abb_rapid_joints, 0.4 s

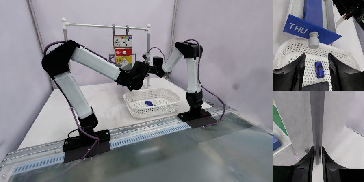R joints 18 103 49 56 -27 0, 451 -83 183, 71 70 3, 70 -71 1, 12. L joints -82 74 40 2 -72 -63, 194 21 190, 98 -13 -16, -2 -85 53, 40. Camera -499 243 456, 86 -30 -40, -33 -94 0
T_ROB_R: MoveAbsJ [17.6,103.0,48.6,56.2,-27.0,0.1], vmax, fine, tool0;
T_ROB_R: g_MoveTo 11.9;
T_ROB_L: MoveAbsJ [-82.5,74.1,40.2,2.4,-72.5,-62.8], vmax, fine, tool0;
T_ROB_L: g_MoveTo 40.0;

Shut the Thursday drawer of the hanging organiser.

T_ROB_R: g_MoveTo 0.0;
T_ROB_L: MoveAbsJ [-82.5,75.3,40.0,1.7,-72.5,-62.9], vmax, fine, tool0;
T_ROB_L: g_MoveTo 39.8;
